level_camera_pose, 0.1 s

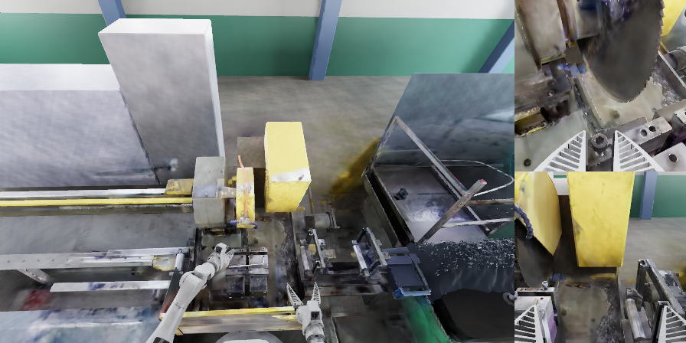R 229 1144 385, -4 38 92, 100 1 4, 119. L -134 1294 635, 30 65 70, 92 0 -39, 25. Camera 1678, 1 71 70, 100 -2 0
R557786346496538592600501504119 L466824409530565570592500461025

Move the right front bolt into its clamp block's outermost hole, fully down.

L467823409530564570592500461026
